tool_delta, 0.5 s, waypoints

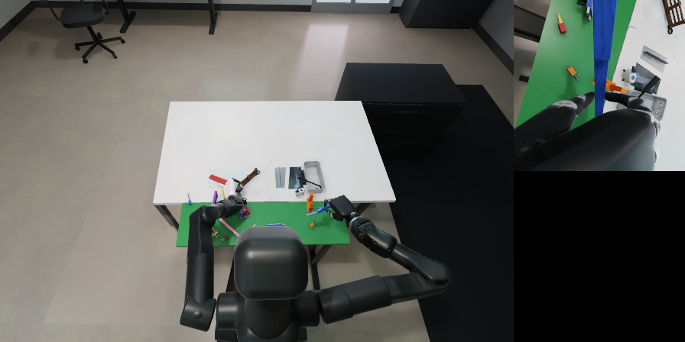R 310 1027 492, -33 89 32, -30 -42 85, 12, tips 3 95 165, 2 129 183, -10 96 122, -27 101 119, -48 106 117. L -81 1201 726, 57 60 56, -71 0 71, 11, tips -4 107 162, -3 141 170, 7 110 114, 24 113 115, 42 111 114. Camera 1249, 1 83 56, 100 -1 0

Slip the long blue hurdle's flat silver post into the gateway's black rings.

R500500500500500500488t500500500i500500500 L502507484495500496489
